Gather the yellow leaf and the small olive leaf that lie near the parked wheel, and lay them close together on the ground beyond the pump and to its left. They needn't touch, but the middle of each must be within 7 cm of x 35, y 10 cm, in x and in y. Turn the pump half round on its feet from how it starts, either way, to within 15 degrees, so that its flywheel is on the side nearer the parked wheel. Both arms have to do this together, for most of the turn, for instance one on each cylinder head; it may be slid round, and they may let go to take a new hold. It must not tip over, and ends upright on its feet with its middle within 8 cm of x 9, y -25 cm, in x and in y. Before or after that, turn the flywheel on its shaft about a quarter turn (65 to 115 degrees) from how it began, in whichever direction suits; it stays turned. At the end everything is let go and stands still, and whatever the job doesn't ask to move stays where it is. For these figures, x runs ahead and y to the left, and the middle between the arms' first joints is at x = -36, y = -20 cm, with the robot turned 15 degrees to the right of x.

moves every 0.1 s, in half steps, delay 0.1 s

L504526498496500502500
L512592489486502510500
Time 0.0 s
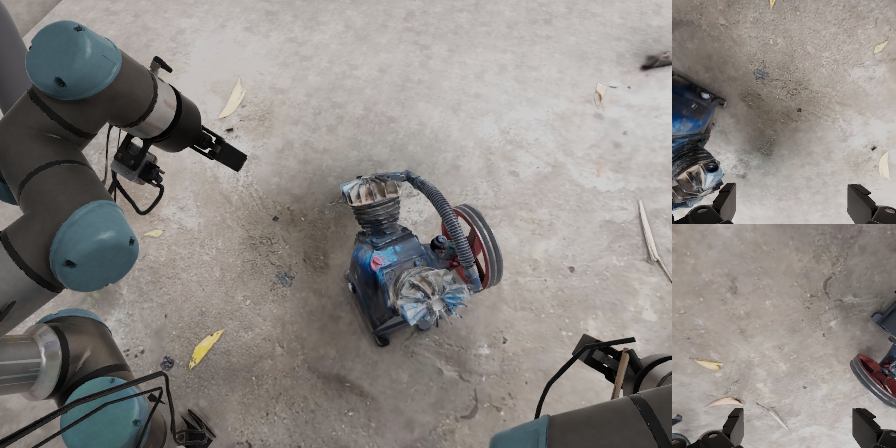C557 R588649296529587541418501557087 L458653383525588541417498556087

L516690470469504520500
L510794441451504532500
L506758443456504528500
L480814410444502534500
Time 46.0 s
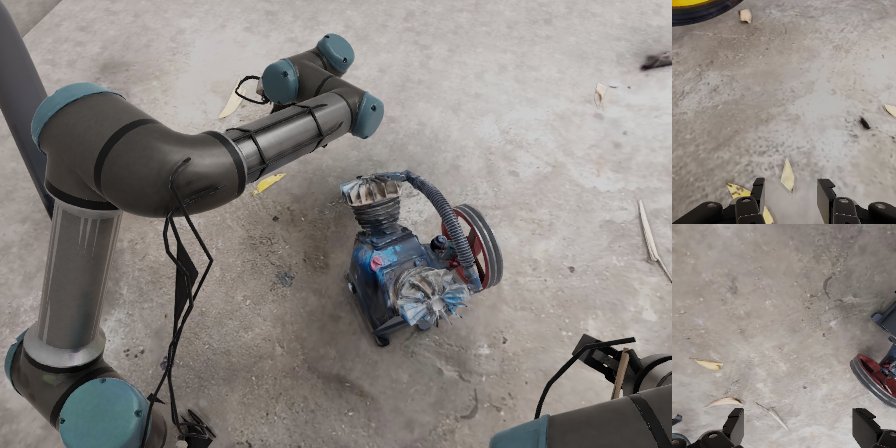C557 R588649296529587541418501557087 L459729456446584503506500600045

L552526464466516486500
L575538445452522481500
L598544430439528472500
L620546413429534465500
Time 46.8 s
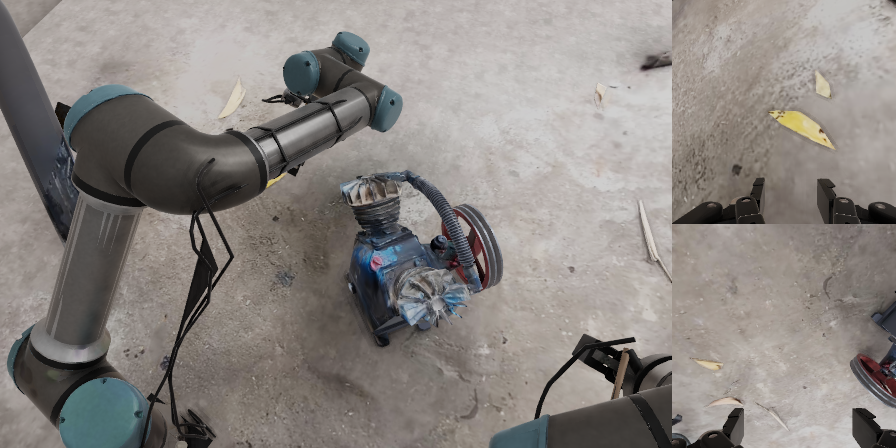C557 R588649296529587541418501557087 L478736443461589477527535590045

L697498369411540421500
L704482372413538415500
L709468380419534409500
L710456388425528406500
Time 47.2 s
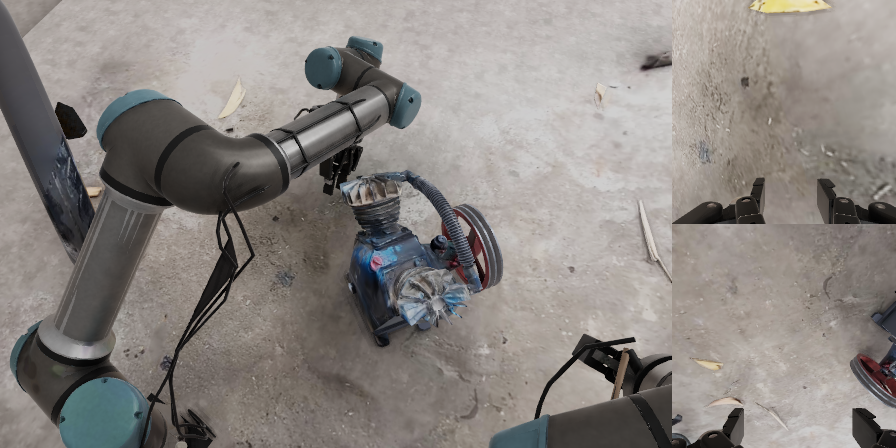C557 R588649296529587541418501557087 L504737425484582445558553562045

L708446402433520404500
L701438416440514404500
L692434432448506407500
L679432447457500411500
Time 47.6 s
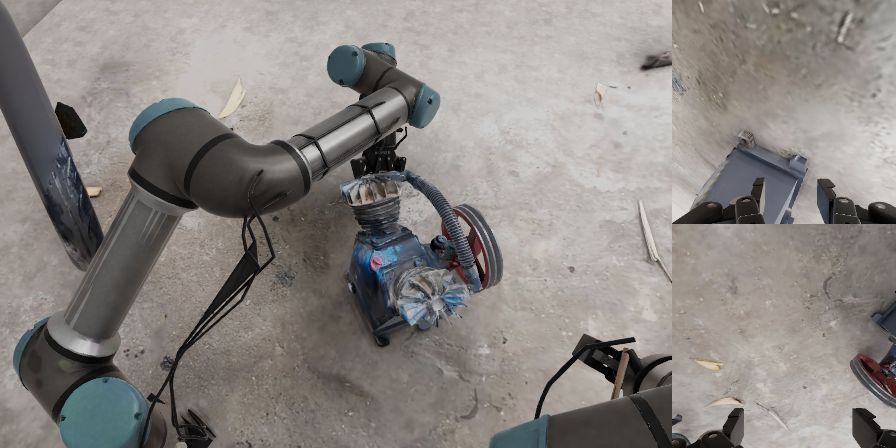C557 R588649296529587541418501557087 L529730413506564424583540540045

L663436463464496419500
L645442475472494429500
L622450486479492439500
L598462493484492452500
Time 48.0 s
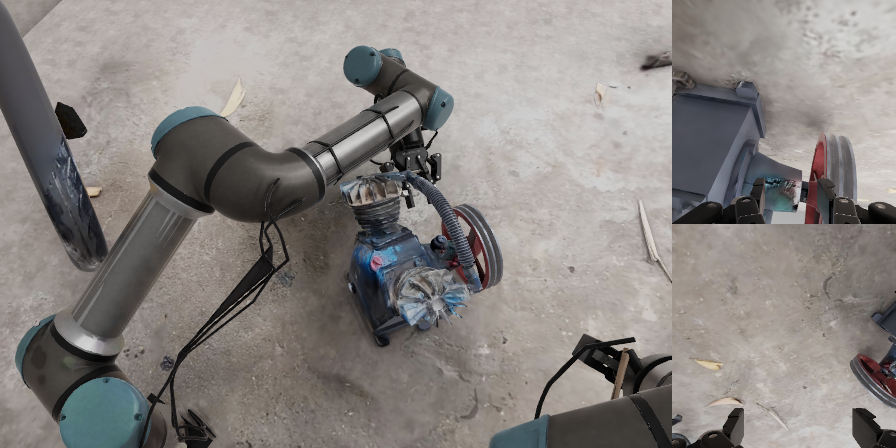C557 R588649296529587541418501557087 L547723407524547415592518536045

L571474496488492465500
L544486499493494478500
L524494500496496488500
L513500499497498493500
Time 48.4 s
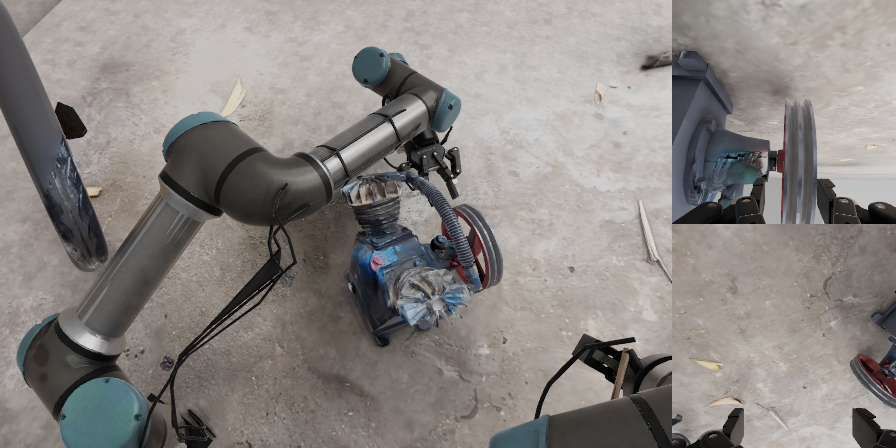C557 R588649296529587541418501557087 L559718406536536414592502539045

L506502499
L503504500
L500506500
L500506500
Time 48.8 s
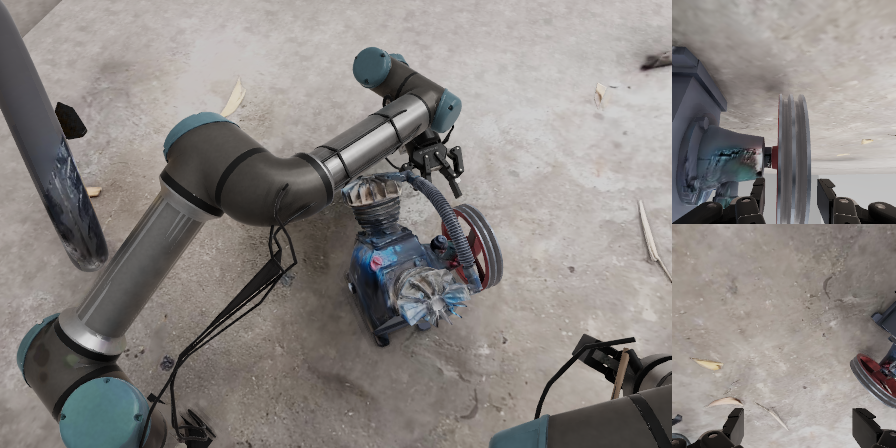C557 R588649296529587541418501557087 L560717406537534414592500539045

L500506500
L500506500
L503508495500502500509
L509508491500502500509
L511510488500502500509
L512508486500502500509
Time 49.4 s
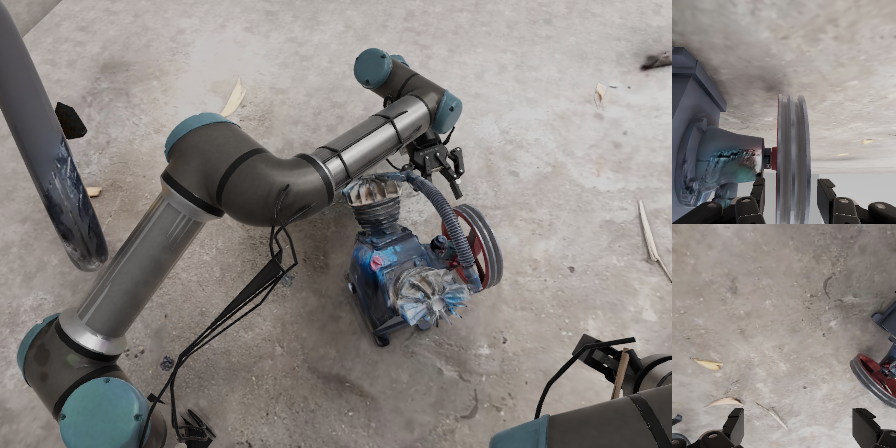C557 R588649296529587541418501557087 L560718406537534413592500539048

L510508485500502500507
L510508485
L509508484
L508506486
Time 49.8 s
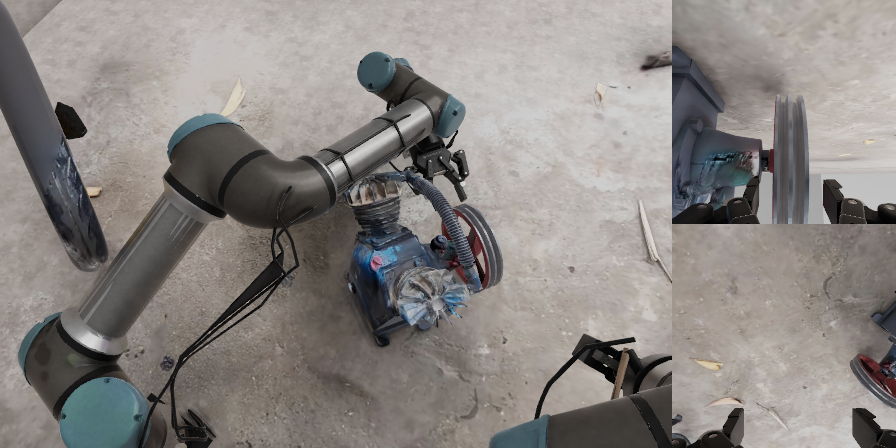C557 R588649296529587541418501557087 L562718404536534413592500538055

L506504487
L505502489
L504500491
L504500491
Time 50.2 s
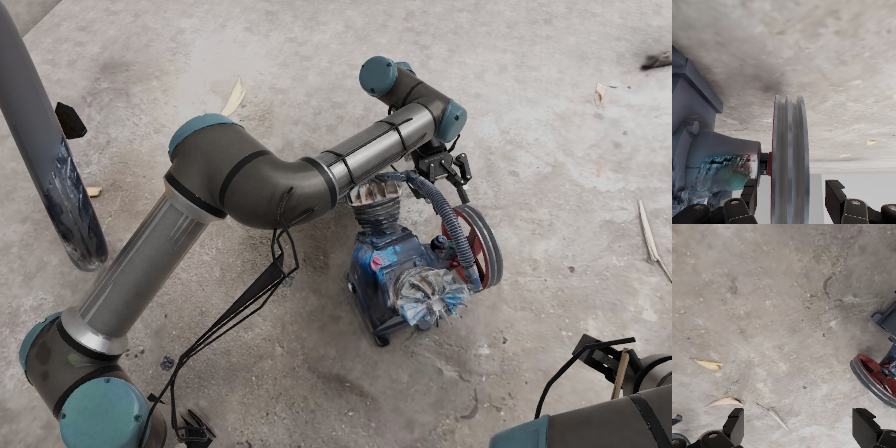C557 R588649296529587541418501557087 L563720403536534413592500538058

L504500491
L503500492
L503500492
L503500492
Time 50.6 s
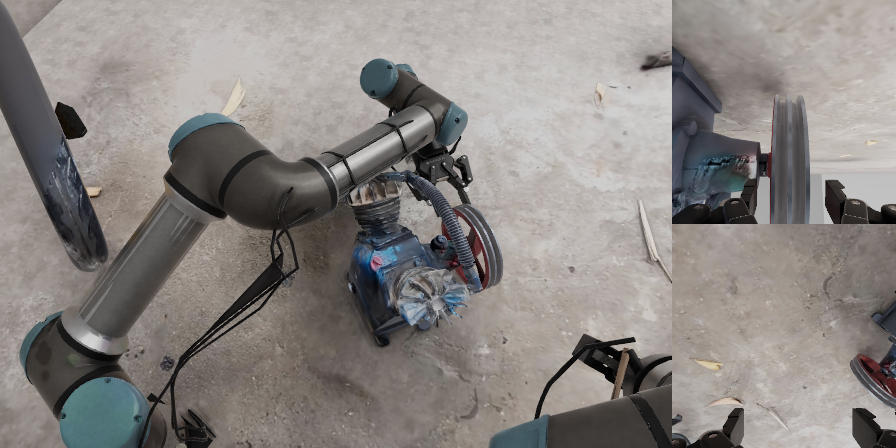C557 R588649296529587541418501557087 L563720402536534413592500538058

L503500492
L503500492
L503500492
L503500492
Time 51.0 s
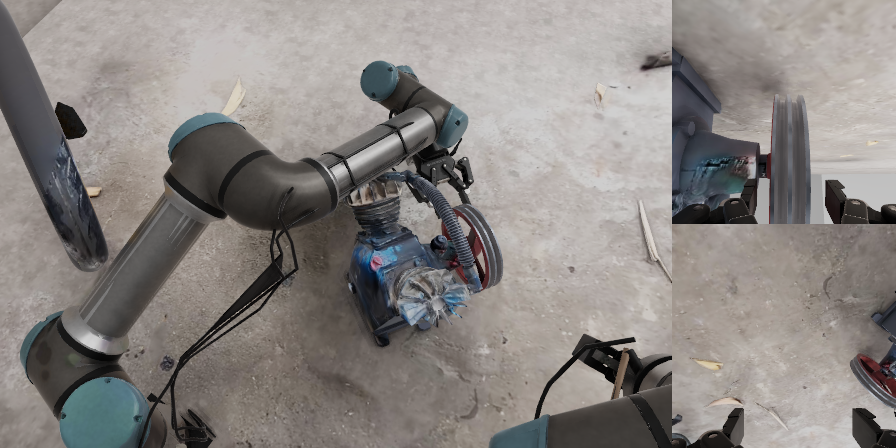C557 R588649296529587541418501557087 L564720401536534413592500538058

L502500494
L502500494
L502500494
L501498496500500500460
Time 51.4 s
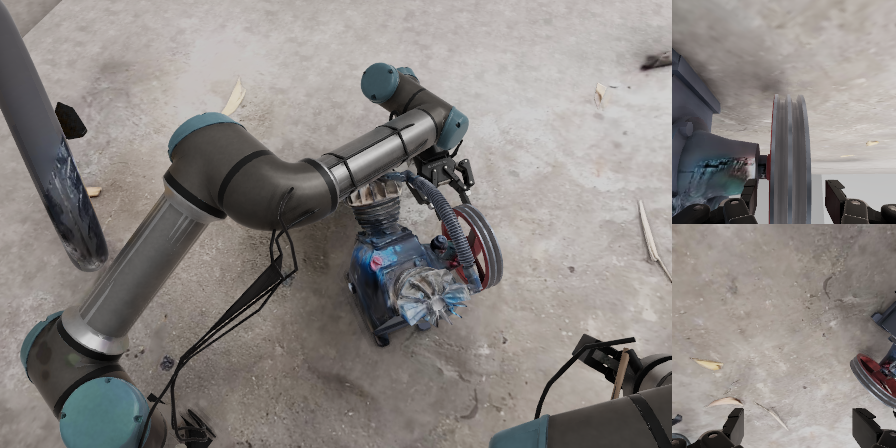C557 R588649296529587541418501557087 L564721400536534413592500538058

L500498497500500500460
L500496497500500500460
hold
L500496500500500500460
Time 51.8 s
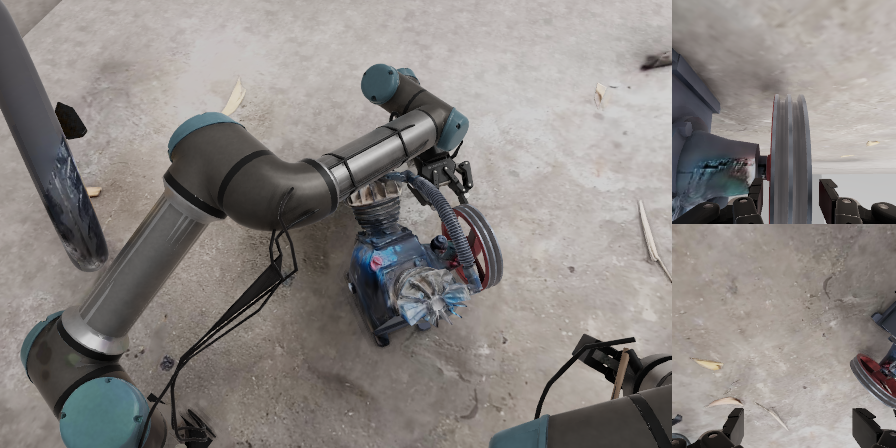C557 R588649296529587541418501557087 L564721399536534413593500538048

L500496500500500500466
L502496501500500500467
L502496501500500500467
L502498501500500500467
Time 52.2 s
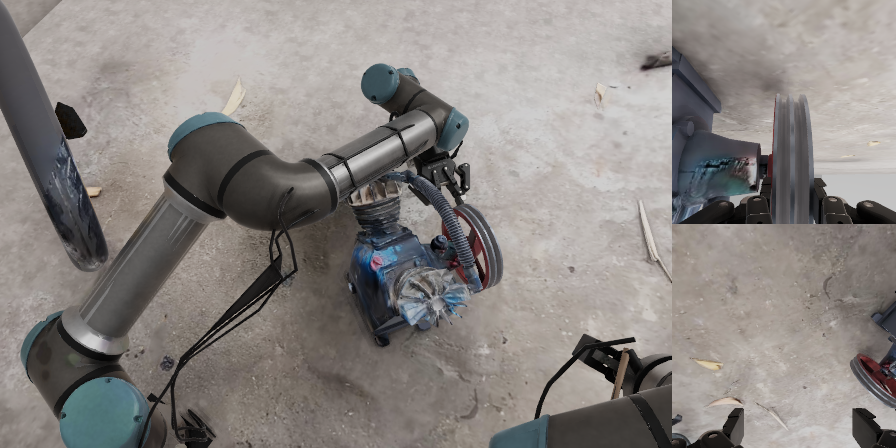C557 R588649296529587541418501557087 L564721399535534413593500538033

hold
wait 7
L503494500508500503490
L504490498515502506490
L506482495530506513490
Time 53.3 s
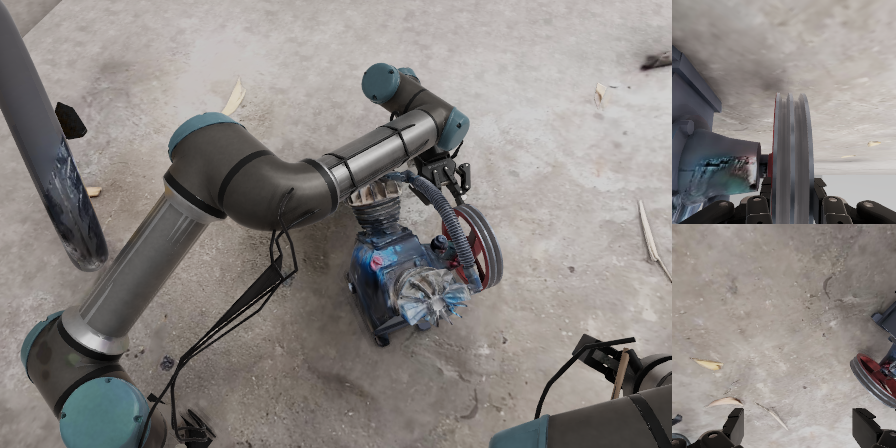C557 R588649296529587541418501557087 L564721399535535413593501538033

L510474490541508519490
L514470488549510524490
L516468484555510526490
L518468481556510527490
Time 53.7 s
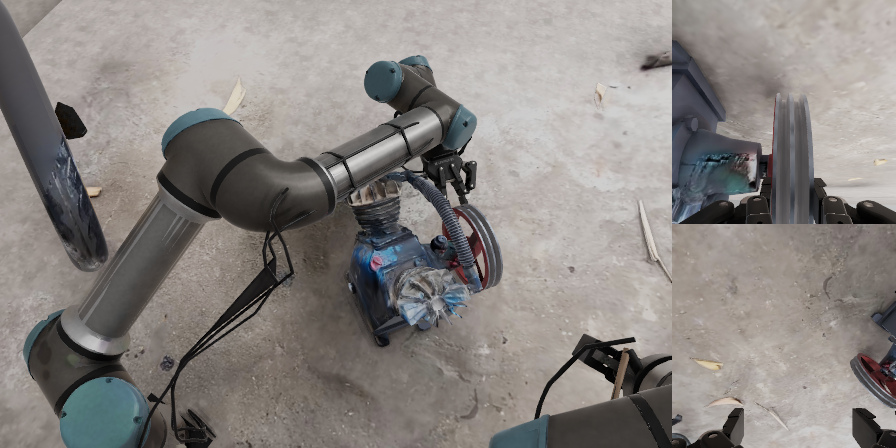C557 R588649296529587541418501557087 L565718398529549418594502535033

L519468479558510529490
L519468477558510529490
L520470475558510529490
L521472473558510529490
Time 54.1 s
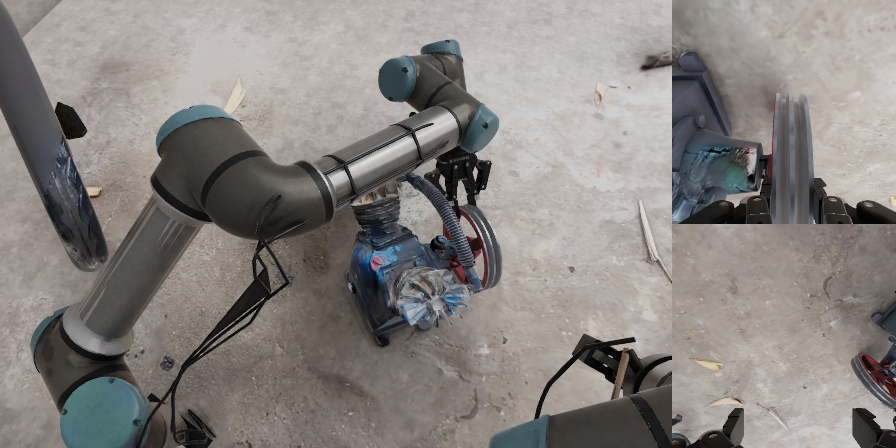C557 R588649296529587541418501557087 L567715396518570431595506531033

L521474471558510529490
L516480477546508522490
L516482477544508521490
L516484477542508520490
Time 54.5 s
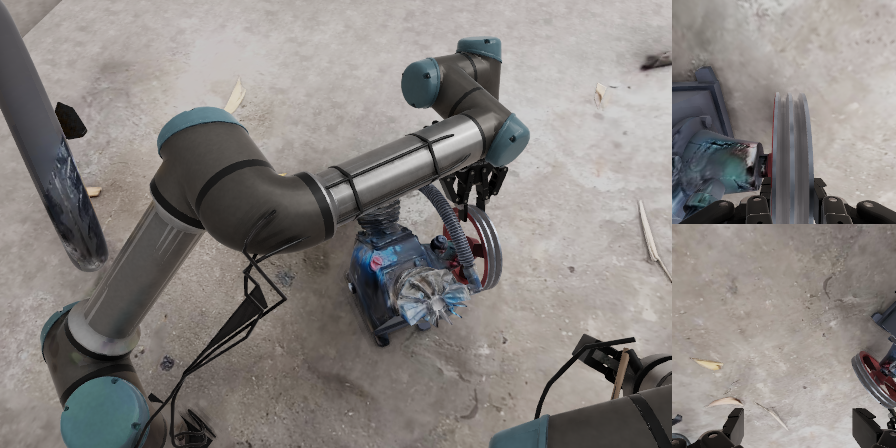C557 R588649296529587541418501557087 L569712393506586449595510529033

L514486480537506516490
L514488480537506516490
L514488480536506515490
L512488479535506517490
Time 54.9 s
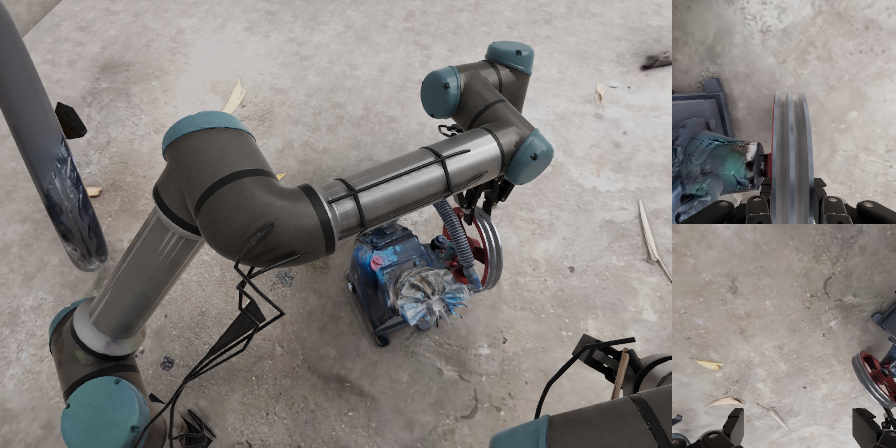C557 R588649296529587541418501557087 L570711390498593463595513528033

L511490484528506512490
L509490484526504511490
L509492484526504511490
L509492484525504510490
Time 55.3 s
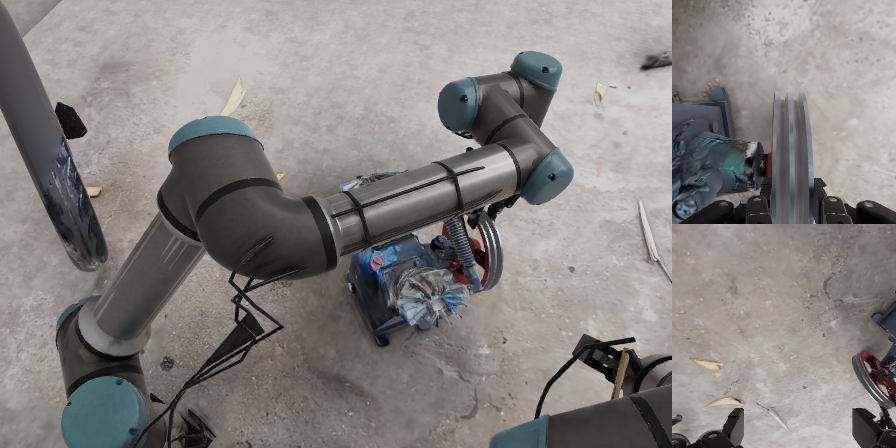C557 R588649296529587541418501557087 L572711388491596475595516528033

L508492486524504512490
L508492486522504511490
L506492487520504509490
L506492487519504508490
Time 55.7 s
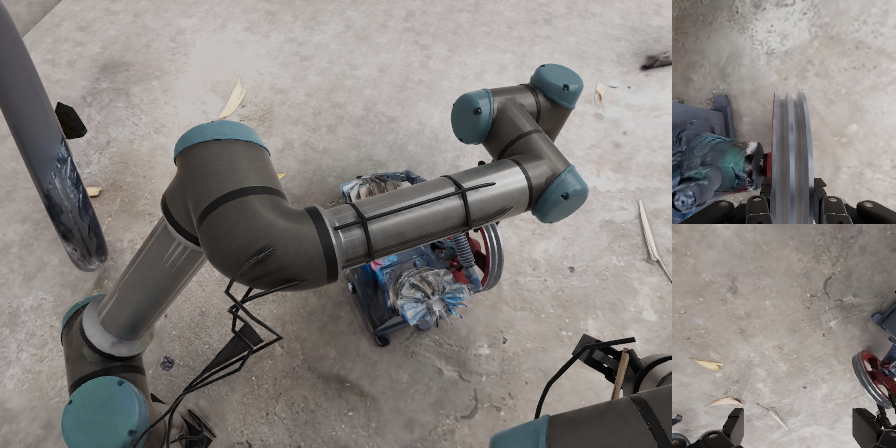C557 R588649296529587541418501557087 L573711386486598485594518528033

L505494489517504507490
L505494489517504507490
L506494492515502506490
L506494492514502505490
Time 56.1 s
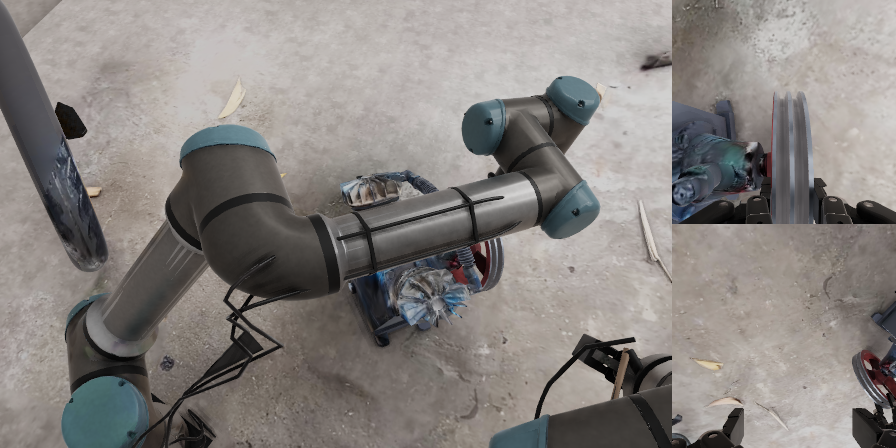C557 R588649296529587541418501557087 L573711385482598493594520527033

L505492493511502505490
L505492493511502505490
L505492493511502505490
L503492495509502504490
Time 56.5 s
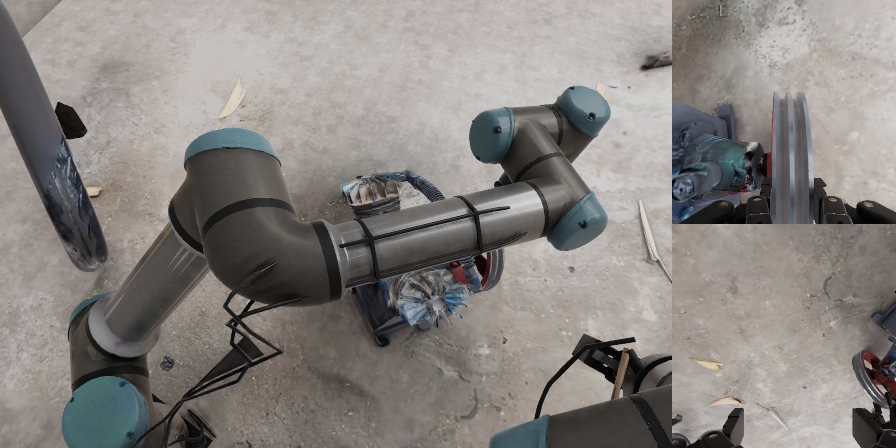C557 R588649296529587541418501557087 L574711384479598498594521528033

L503492495510502502490
L503494495510502502490
L505494493510502502490
L505494493510502502490
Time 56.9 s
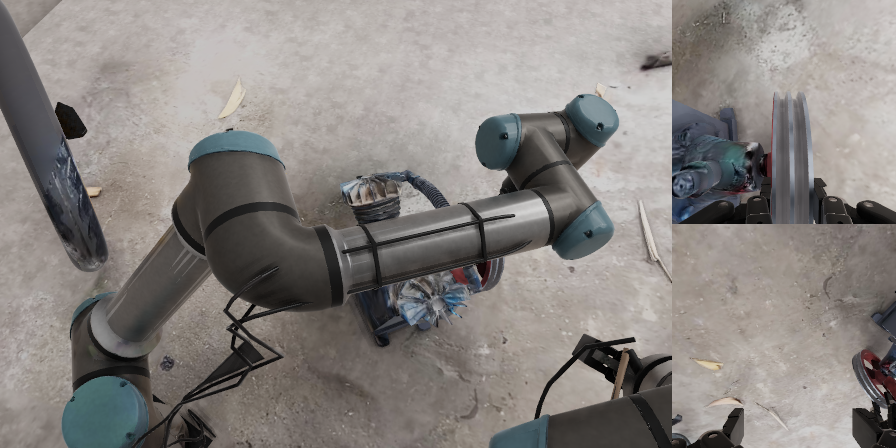C557 R588649296529587541418501557087 L574711384477597502594522528033

L505494493510502502490
L505492493509502504490
L503492495508502503490
L502492497
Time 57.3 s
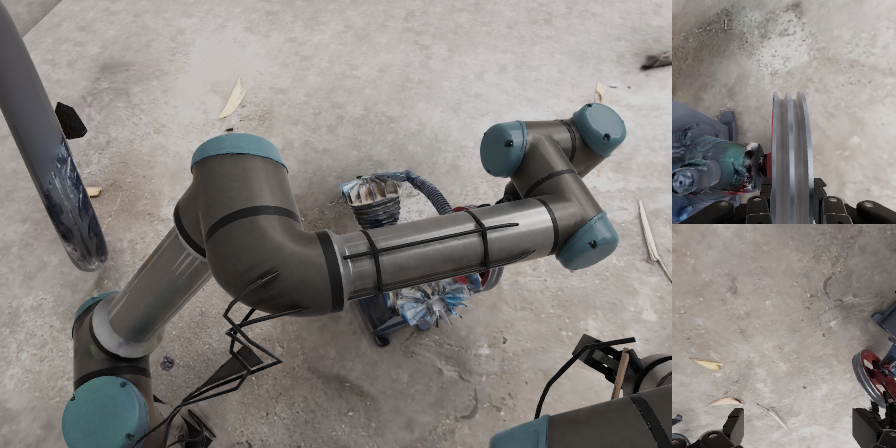C557 R588649296529587541418501557087 L574711383475597506593522528033

L502492497
L501492498
L501492498
L501492498
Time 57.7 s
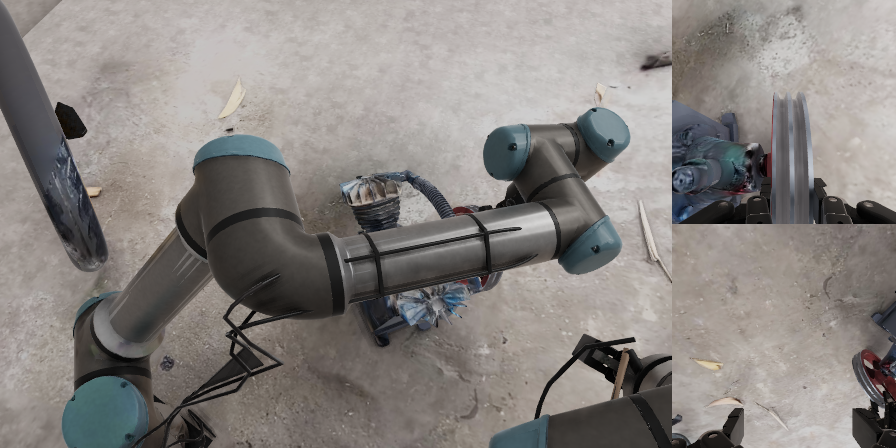C557 R588649296529587541418501557087 L574711383474596508593523528033

L501492498
L501492498
L501492498500500497522
L501492498500500497522
L501492498500500497522
L501492498500500497522
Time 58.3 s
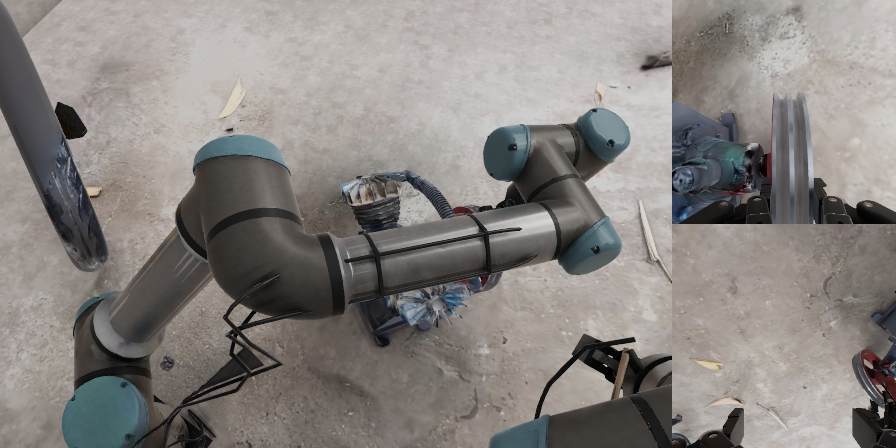C557 R588649296529587541418501557087 L575711383474596508593523528033

L501492498500500500521
L500498500500500500506
hold
hold
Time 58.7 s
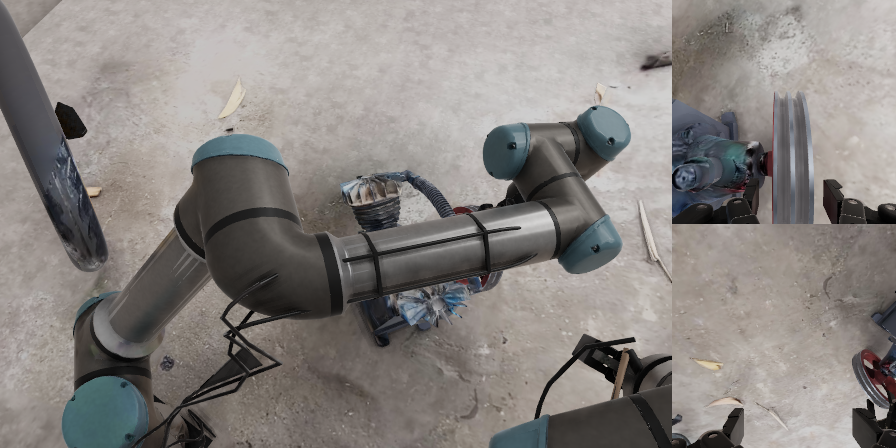C557 R588649296529587541418501557087 L575710382475597508594522528055

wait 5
L506476499
L511454498
L515420496502490497495
L519394494503482492495
L515388496505468486487
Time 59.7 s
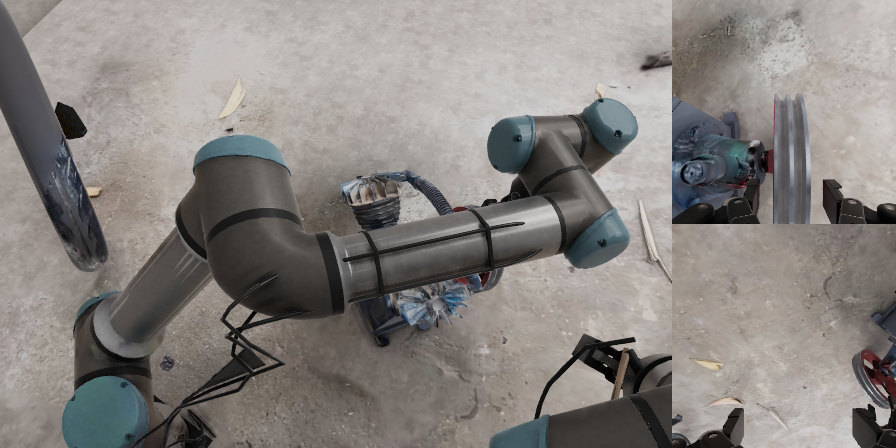C557 R588649296529587541418501557087 L576707382475597508594522528054

L510388497505460482487
L504394498508452479481
L500394500509448477483
L497396500507446476480
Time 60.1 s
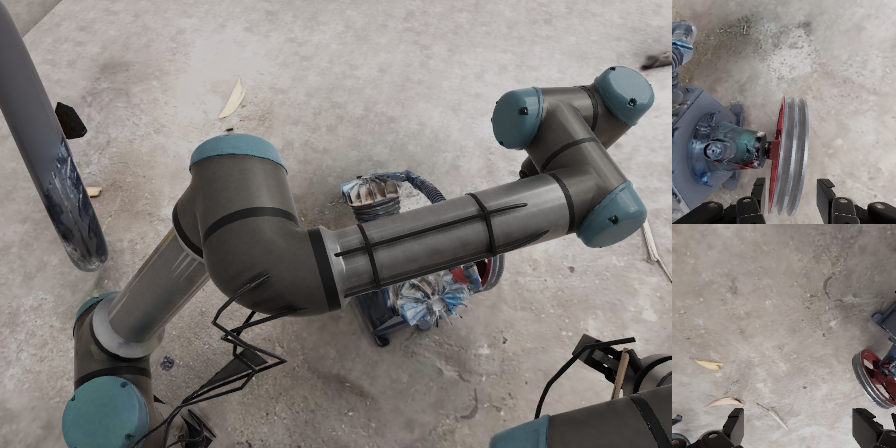C557 R588649296529587541418501557087 L577694382480598507590516540045

L497398500508444474483
L499400502508446474481
L499404502508446474485
L499416502508454479485
